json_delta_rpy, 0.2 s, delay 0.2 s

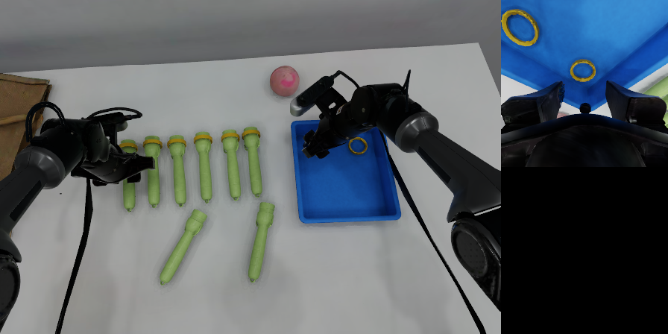R 504 -154 62, 25 19 -95, -60 80 0, 53. L 456 237 51, 13 -1 -99, -3 100 -2, 34. Camera 166 18 747, 38 -4 -92, -8 -100 0

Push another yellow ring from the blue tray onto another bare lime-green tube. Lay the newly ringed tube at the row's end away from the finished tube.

{"right": {"grip": 0.53}, "left": {"position": {"x": -0.8, "y": -0.9, "z": 6.2}, "grip": 0.35}}
